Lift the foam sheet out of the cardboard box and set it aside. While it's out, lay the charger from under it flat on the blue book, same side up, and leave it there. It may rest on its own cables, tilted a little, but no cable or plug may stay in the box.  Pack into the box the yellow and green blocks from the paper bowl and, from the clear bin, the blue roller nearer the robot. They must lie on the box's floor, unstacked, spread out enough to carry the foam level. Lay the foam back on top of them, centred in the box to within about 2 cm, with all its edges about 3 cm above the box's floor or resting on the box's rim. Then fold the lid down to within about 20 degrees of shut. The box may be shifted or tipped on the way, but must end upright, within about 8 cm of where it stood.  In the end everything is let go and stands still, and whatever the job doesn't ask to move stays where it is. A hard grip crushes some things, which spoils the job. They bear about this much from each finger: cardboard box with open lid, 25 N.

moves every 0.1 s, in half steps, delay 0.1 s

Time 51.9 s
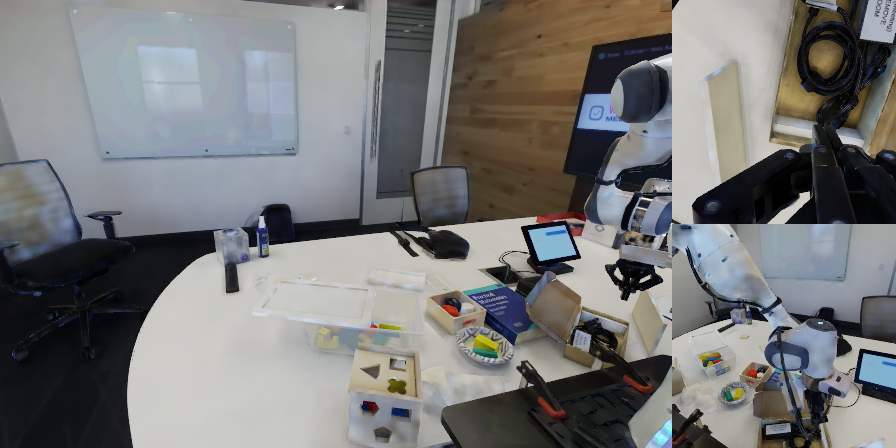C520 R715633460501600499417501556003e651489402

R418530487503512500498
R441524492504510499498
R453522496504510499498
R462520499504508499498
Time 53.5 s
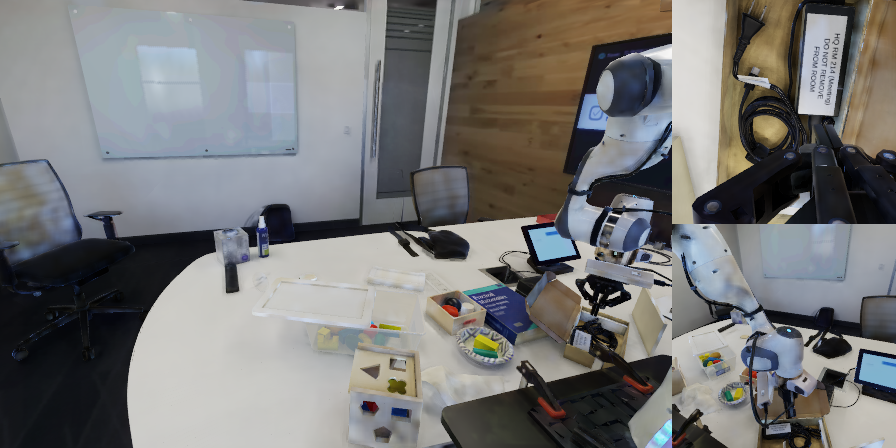C520 R693642455498600498420500560003e645488403

R503508511504506496498
R503510511504506496498
R503510508503504497498
R503510506
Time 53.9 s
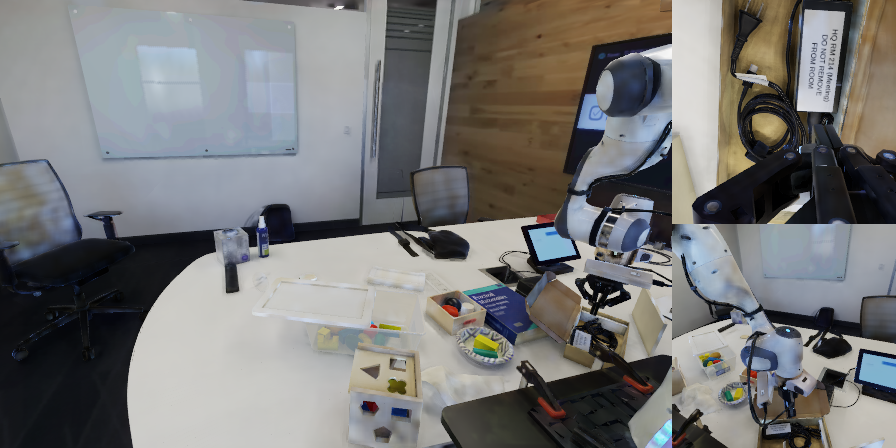C520 R693642455499600499421500562003e645488403

R503508503
R504506504
R503502506
R503500506
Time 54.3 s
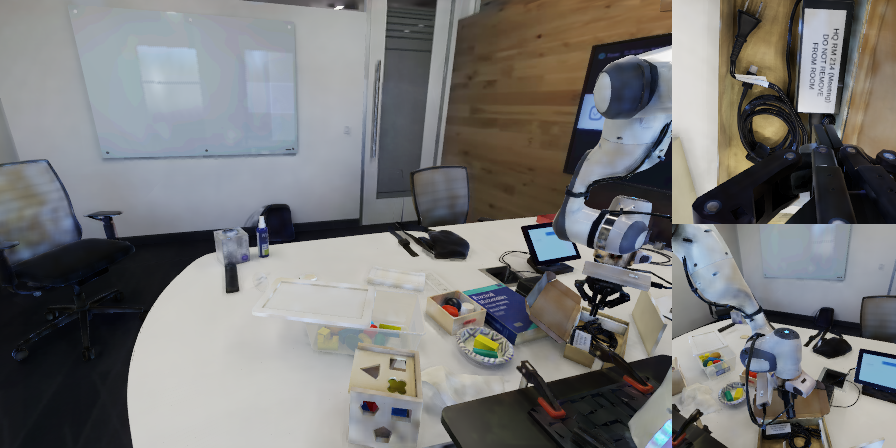C520 R693644455500600499422500562003e644489403

R501500507
R503500506
hold
hold
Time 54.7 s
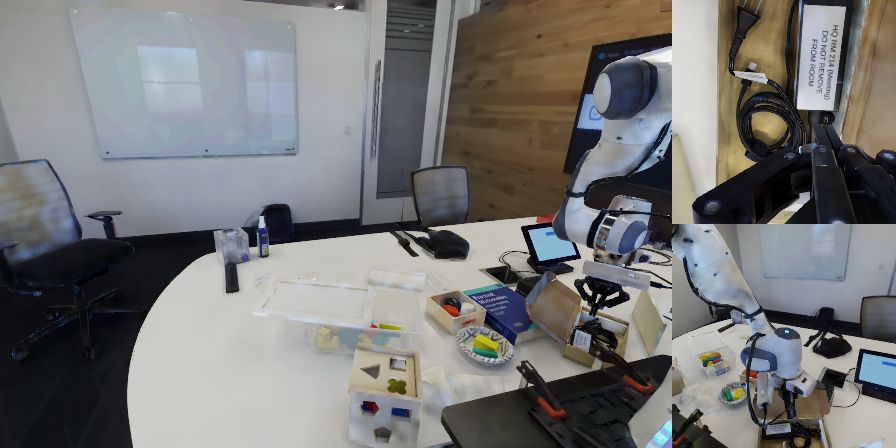C520 R693644456500600500422500562003e644489404

hold
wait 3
R503524508
R506550517500504500498
R507572524
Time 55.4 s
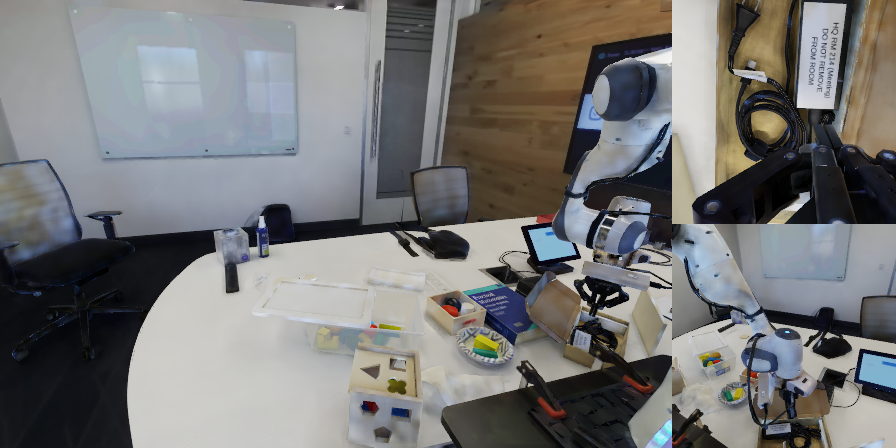C520 R694645457500600500422500563003e645491404

R510582527500504500498
R510568524
R511554520
R510542515
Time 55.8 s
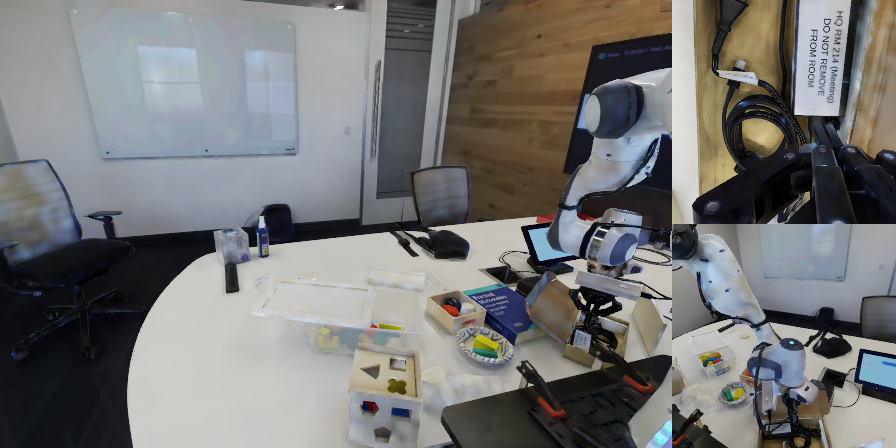C520 R694656459499600498423501564003e646499409

R507536513
R506534511
R506526508
R506516508
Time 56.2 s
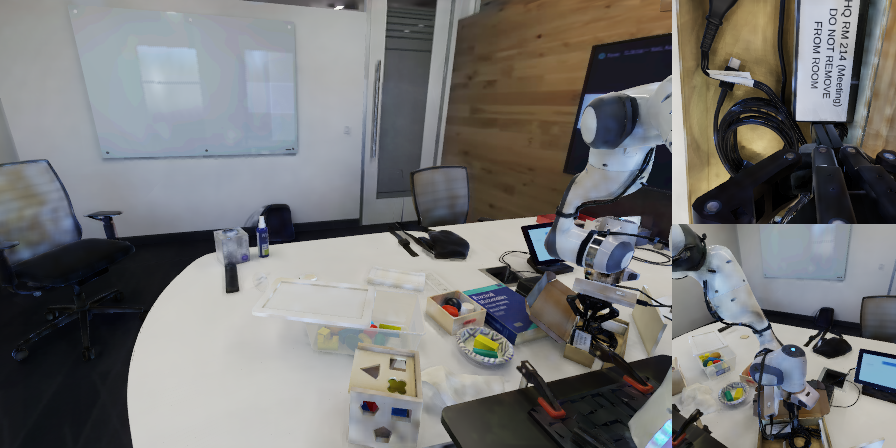C520 R694661459499600498423501564003e647503411

R506506508
R503502506
R503500506
R501500504503500500520
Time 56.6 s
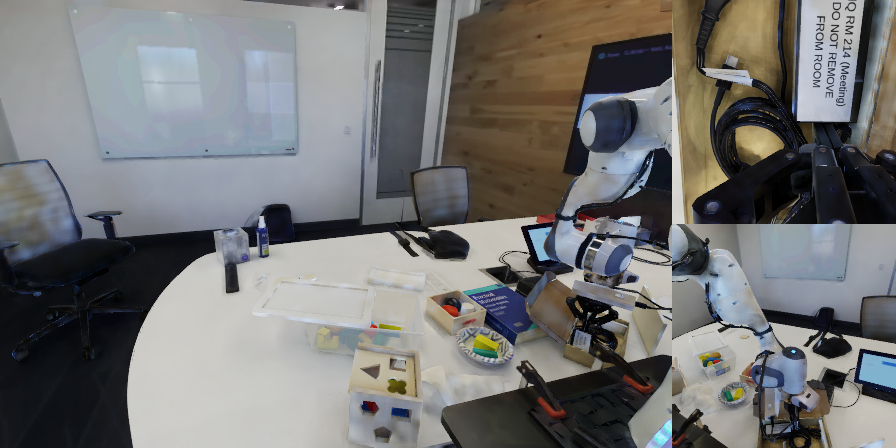C520 R695661460500600499424501564003e648505411

R501500501501500501520
R501498501500500500516
R501498499500498500507
hold
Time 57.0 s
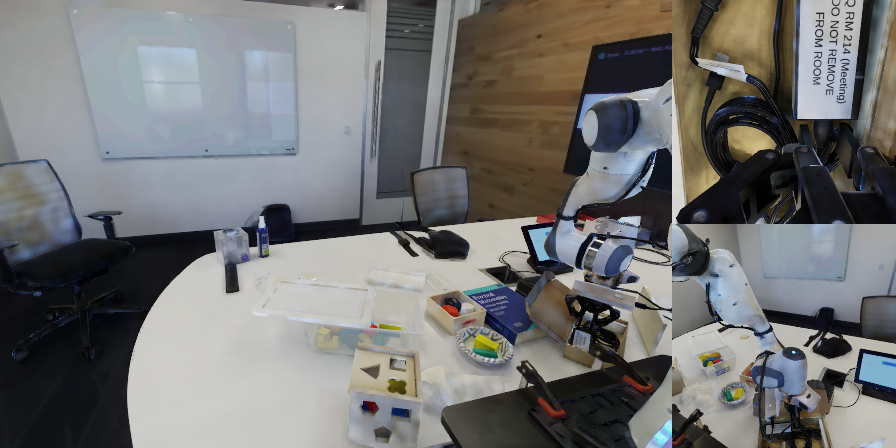C520 R695662460500600500424500565023e649505411

hold
hold
hold
hold
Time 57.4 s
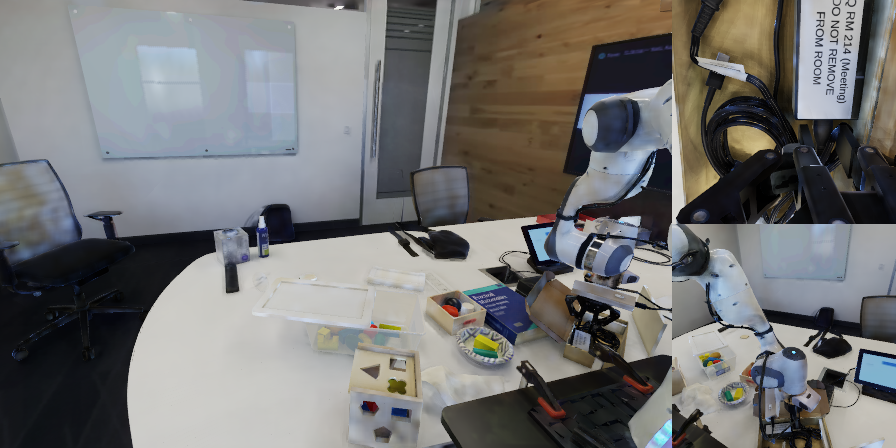C520 R695662460500600500424500565023e649505411

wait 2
R500504497
R500510497
R501514496
R503518497
R504520496
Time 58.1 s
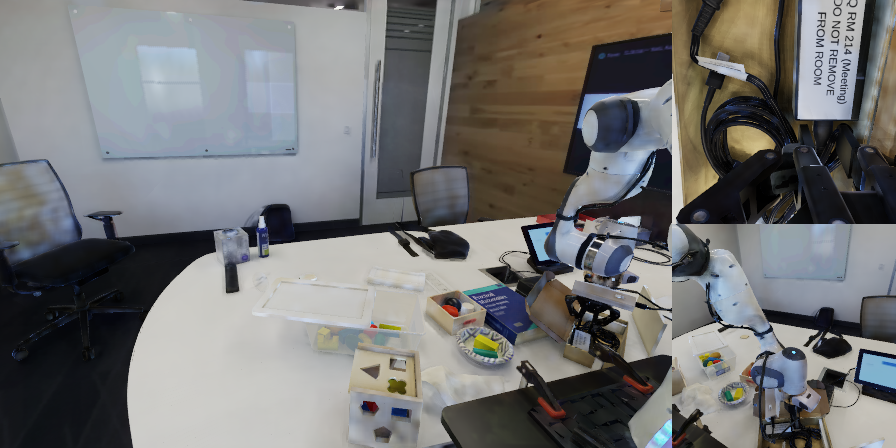C520 R695662460500600500423500564023e649505411

R506524494
R507526493
R508526491
R508526491
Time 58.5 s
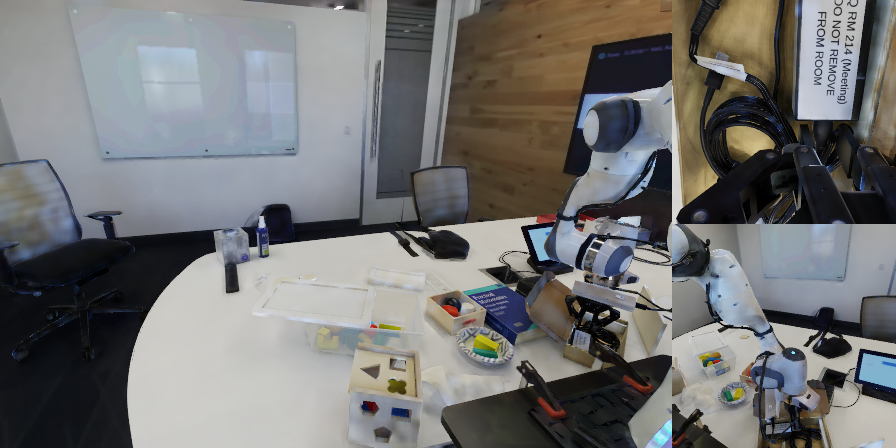C520 R695662461499600500423500564023e650505411

R508526491
R508526491
R508526491
R507524493
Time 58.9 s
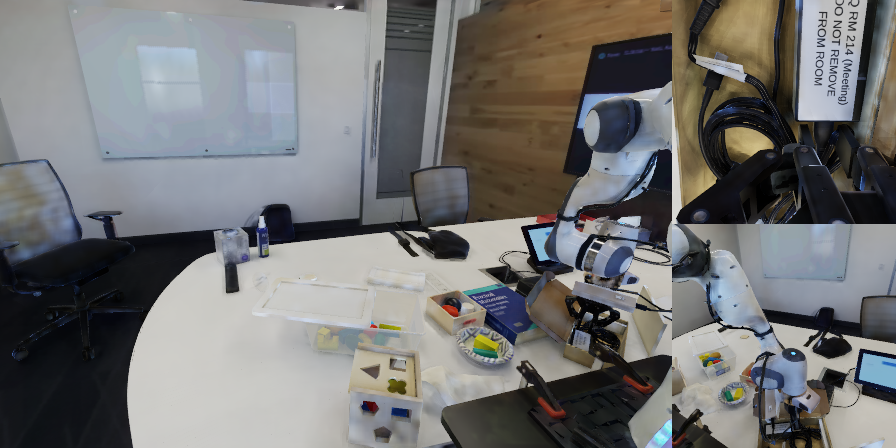C520 R695663461499600500423499564023e650505411

R508518491
R507516490
R507516490
R507516490
R507516490
R507516490
R507516490
R507516490
R507516490
R507516490
R511516489
R515516484
R515516484
R515516484
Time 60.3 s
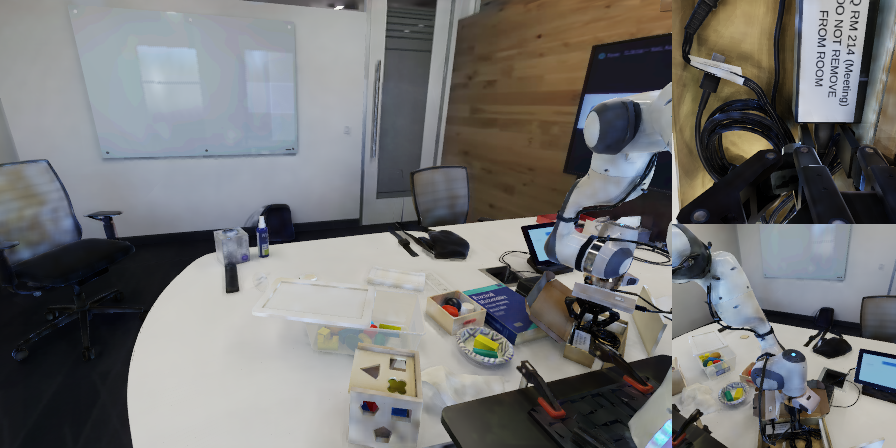C520 R695663461499600500423499564023e650506412

R515516484
R515516484
R515516484
R515516484
R515516484
R514516483
R514516483
R514516483
R514516483
R514516483
R514516483
R508504489
R504494493
R506494491
R507494490
R507494490
R508494489
R508496489
R508498489
R508502489
R508504489
R508508489
R508512489
R508514489
R508516489
R508516489
R508516489
R508516489
R508516489
R508516489
R508516489
R508516489
R508516489
R508516489
R508516489
R508516489
R508516489
R508516489
R508504489
R508494489
R510492487
R511492486
R511492486
R513492484
R513492484
R513492484
R513492484
R513492484
R513492484
R513492484
R513492484
R513492484
R513492484
R513492484
R513492484
R513492484
R513492484
R513492484
R513492484
R511498486
R508504489
R507508490
R506514491
R504518493
R504516493
R504516493
R504516493
R504516493
R504516493
R504516493
R504516493
R504516493
R504516493
R504516493
R504516493
R504516493
R504516493
R504516493
R504516493
R504516493
R504516493
R504516493
R504516493499502499496
R504516493
R504516493
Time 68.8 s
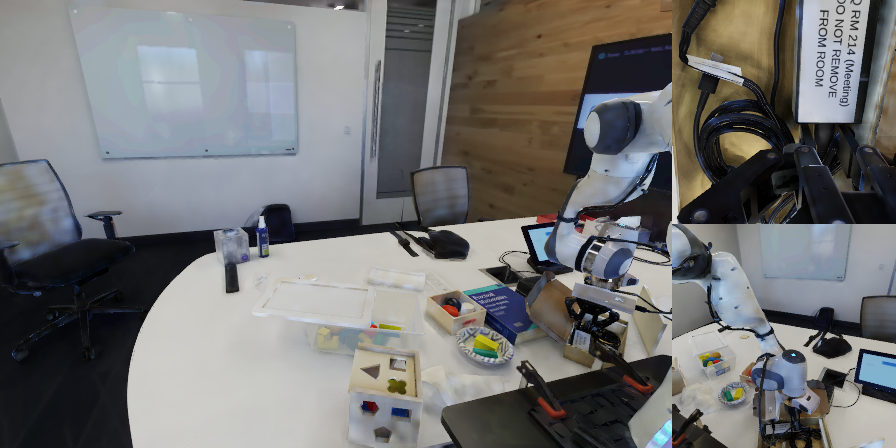C520 R695664461499600501423499564019e651506412

R504512493
R507510493
R507506493
R506502497
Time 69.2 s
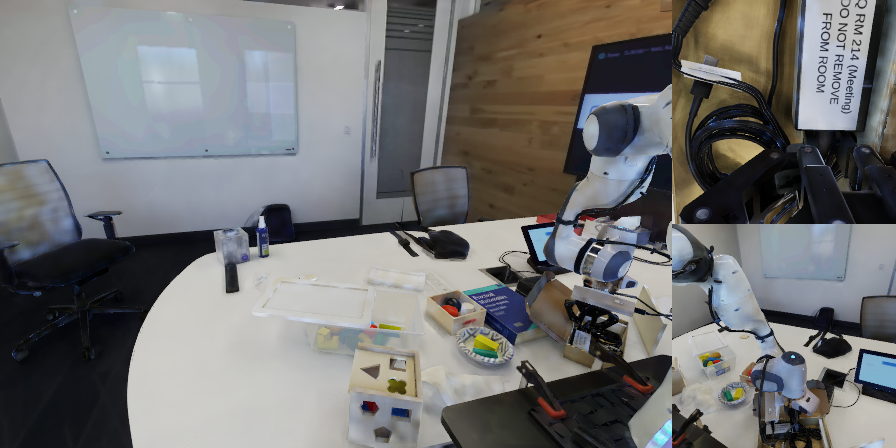C520 R695666459499600500423500564019e651508412

R501494504
R500492506
R500492506
R500492506
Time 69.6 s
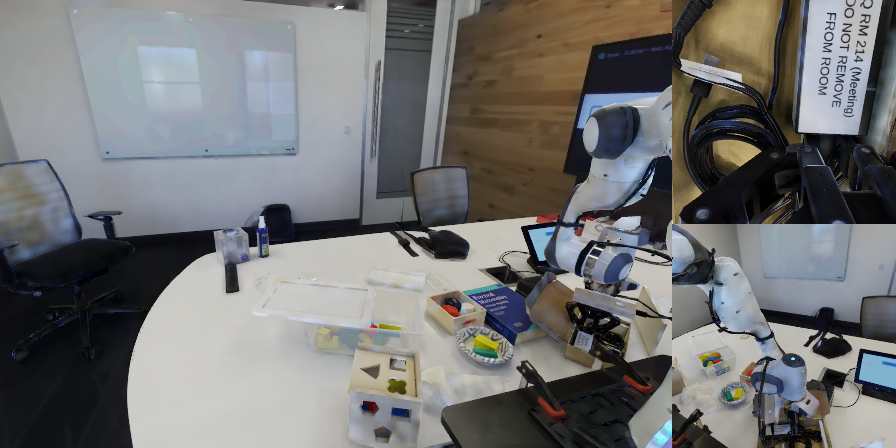C520 R696667459500600500423500564019e651508412

R500492506
R500492506
R500492506
R500492506
R499492504
R497492503
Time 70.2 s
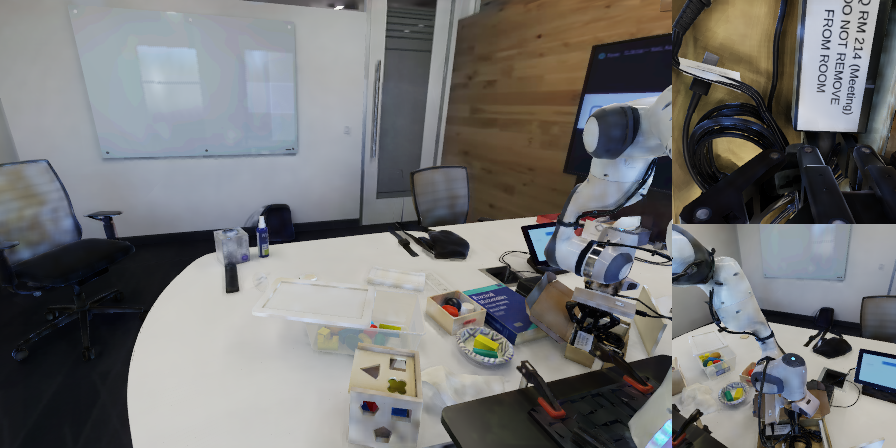C520 R696666460500600500424500565019e651508412

R499494501
R497494500
R496494499
R497494497
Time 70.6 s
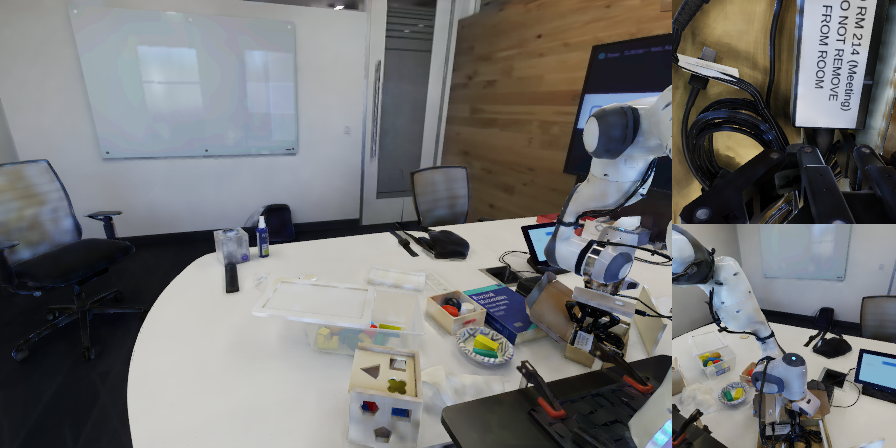C520 R696666460500600500424500565019e651508412

R497496497
R496496496
R496498496497500500482
R496498496497500500482
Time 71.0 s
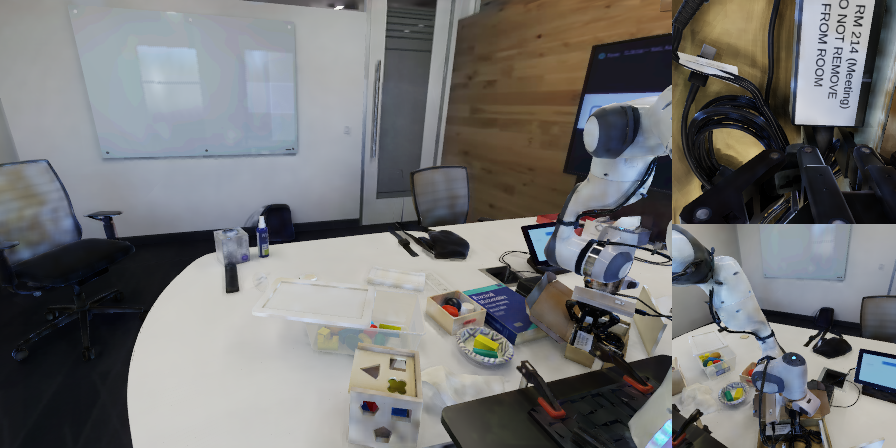C520 R696666460500600500424500565017e651508412

R496498496497500500485
R496498496497498500485
R496498496497498500485
R496498496
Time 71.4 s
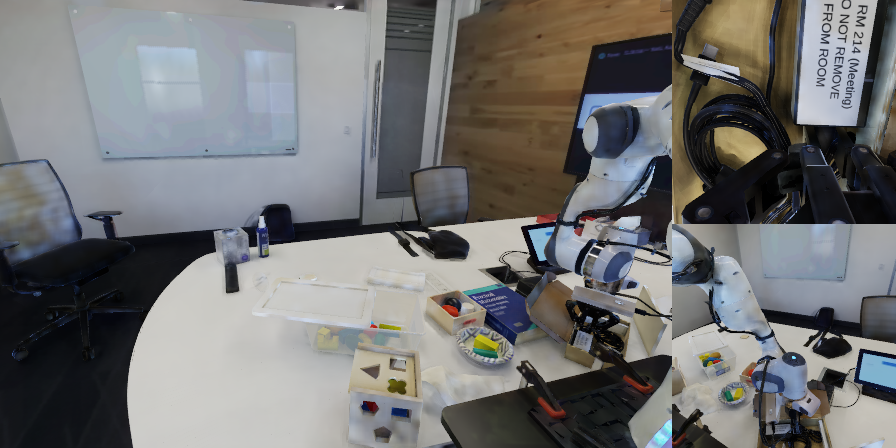C520 R696666460500600500424500565016e651508412

R496498496
R496500496
R497500497
hold
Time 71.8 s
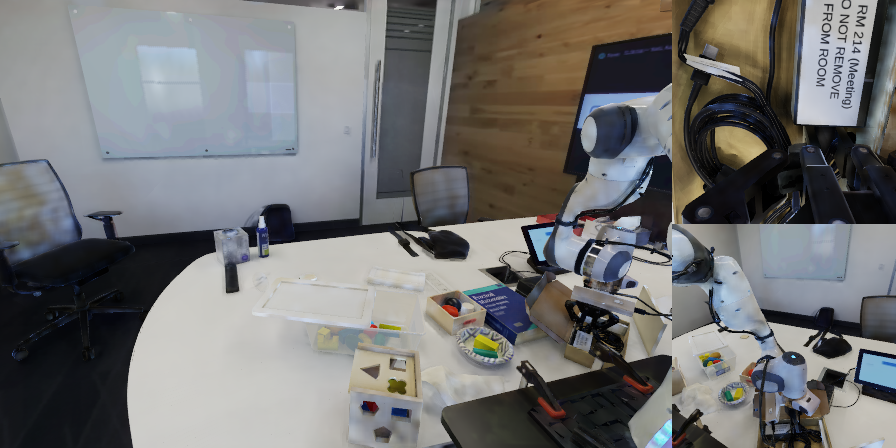C520 R696666460500600499423501564016e650508412

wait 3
R501482499
R503464497
R504448496
R503438497
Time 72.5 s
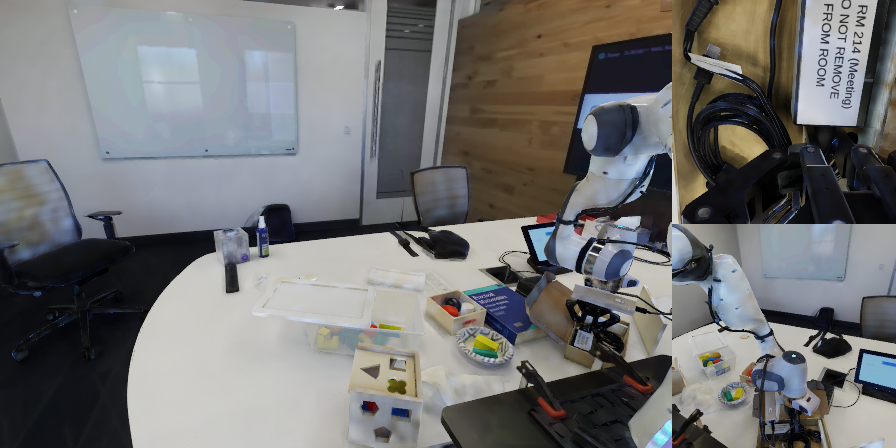C520 R696664459500600499423501564016e650506412

R504424493
R507414490
R510404487
R510398484
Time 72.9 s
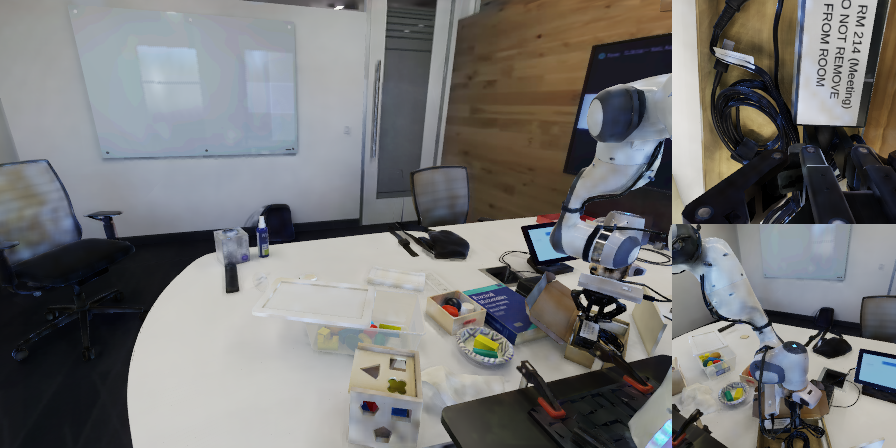C520 R697652459500600499423501564016e648497407

R507382487501488501490
R504368490501476501490
R500352494501464501490
R496342499504456501490
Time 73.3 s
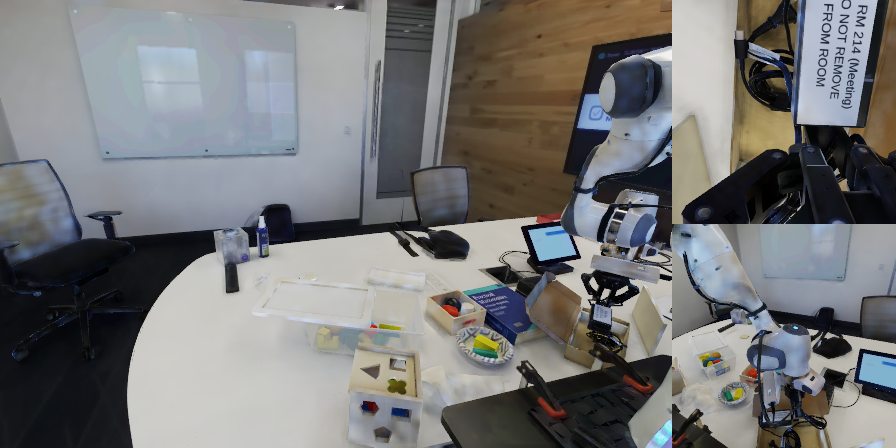C520 R699635457500600498419502558016e646485399

R493338499504450501490
R492338500504448501490
R494340500504446501490
R496340504504446501490
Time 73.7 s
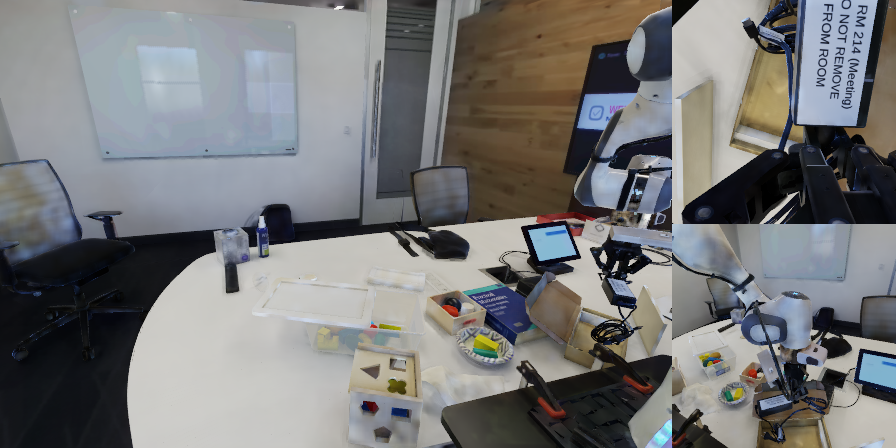C520 R699615456500600497409501540016e644473388

R496340507506444503490
R496340510506444503490
R478348528507438501490
R462356547506432500490
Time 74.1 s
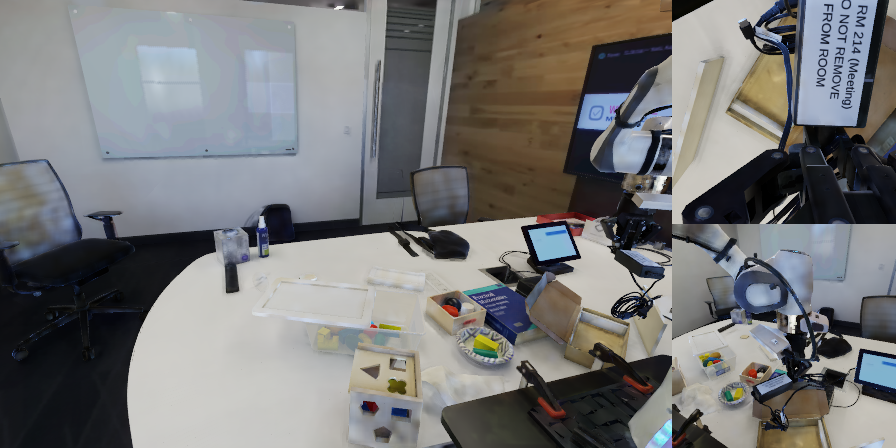C520 R697590455499600497401499512016e644462372

R434396578506430500490
R415432604504430499490
R404472621504434499490
R399500628504438496490
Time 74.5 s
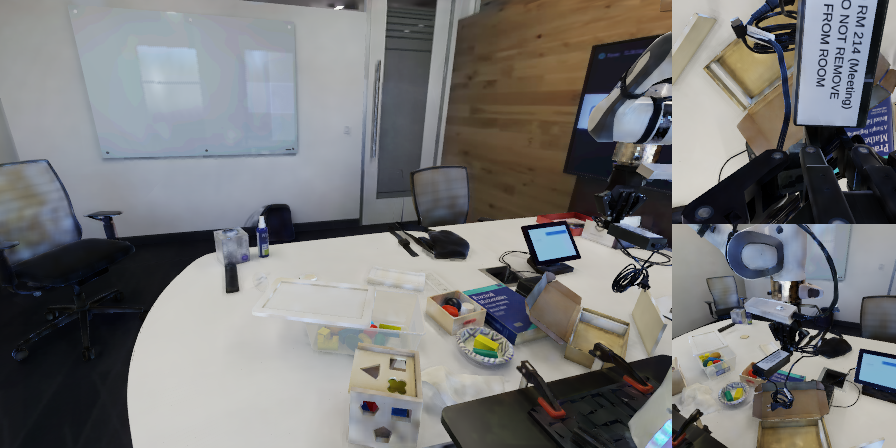C520 R684576463498600499402498480016e642459366

R402516634503442497490
R404522638503444497490
R402524642501444499490
R399524645503446500490
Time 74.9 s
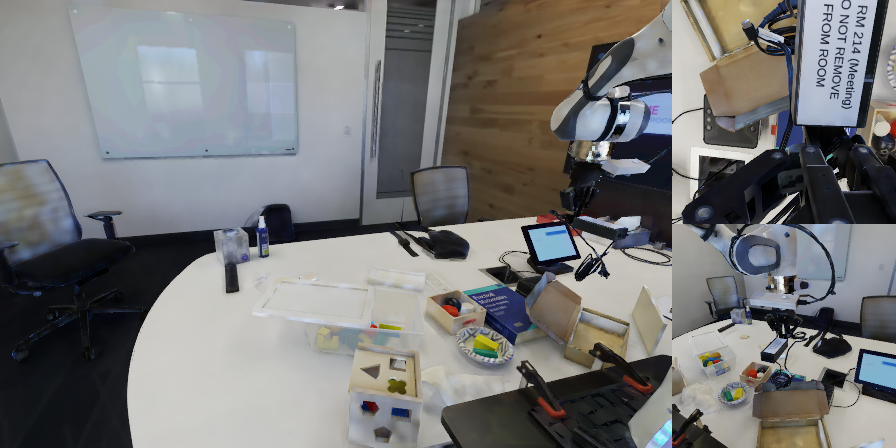C520 R670578475500600498409499458016e639462371

R395524647504446501490
R392524647503446503490
R390524647503444503490
R388524648504444504490
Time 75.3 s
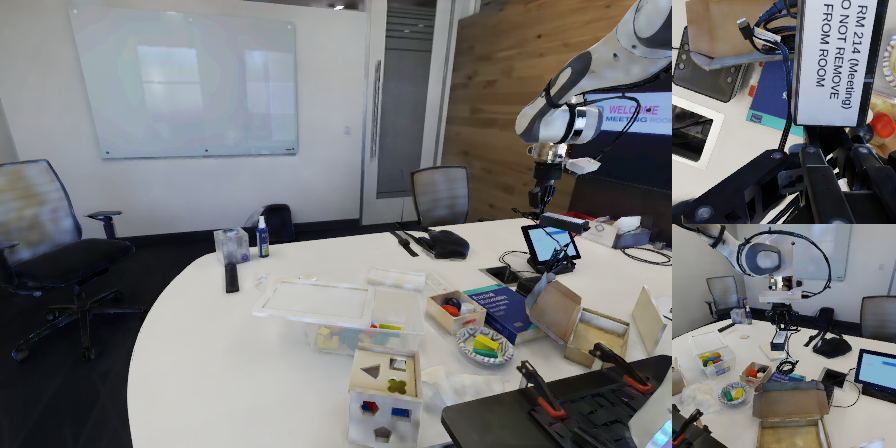C520 R654581489502600498423500436016e634467382

R422520620504460504490
R454516590503474506490
R481510562503486506490
R493504550504490507490
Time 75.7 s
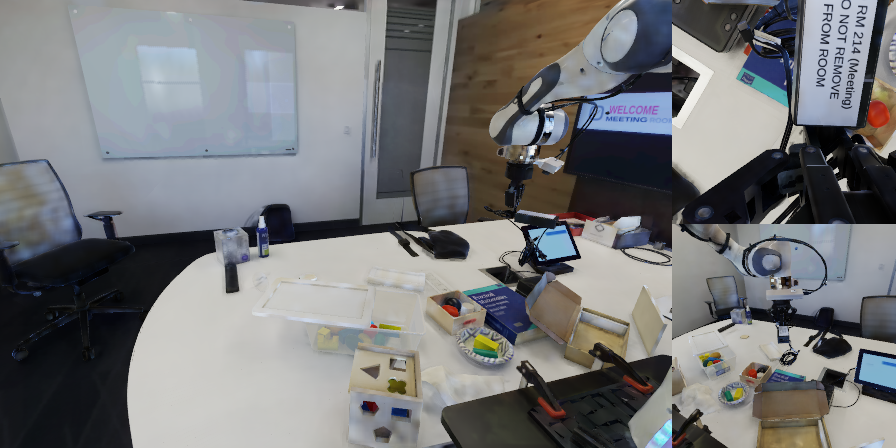C520 R643584500503600498435500424016e631473390

R493500544504492507490
R493500541504492507490
R493500538506494506490
R493498533504496504490
